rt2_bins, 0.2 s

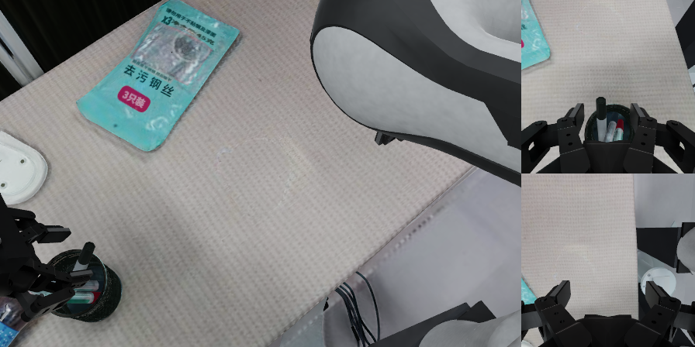R 318 -252 288, -6 0 -100, -100 2 6, 85. L 403 102 160, -2 -52 -86, -100 3 1, 53. Camera 144 1 790, 31 -22 -92, -58 -82 0

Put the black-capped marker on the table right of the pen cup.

0 128 128 128 128 128 128 0 128 126 125 128 128 129 124
